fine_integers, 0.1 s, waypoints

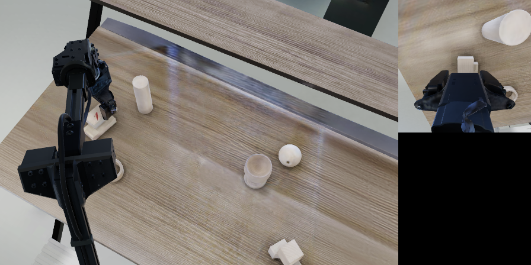R 328 255 55, 1 0 -100, -25 -97 -1, 55. Camera -2 -134 810, 42 22 -88, 46 -89 0
32845,25469,5522,-31121,3873,-197,5507

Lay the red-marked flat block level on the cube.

32711,25275,3625,-31106,3850,-272,5600
